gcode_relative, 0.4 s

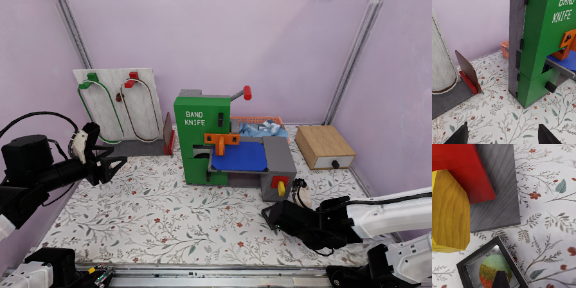R 191 -211 65, 76 2 -65, -13 -98 -18, 0. L 252 292 252, 76 -59 -26, -62 -79 -1, 67. Camera -174 6 647, 77 1 -64, 0 -100 -1

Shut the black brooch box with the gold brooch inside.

T1 G91 G1 X1.0 Y-5.9 Z-7.9 A1.0 B-0.7 C-1.3 S0.0
T2 G91 G1 X0.0 Y0.0 Z0.0 A0.0 B0.0 C0.0 S65.8
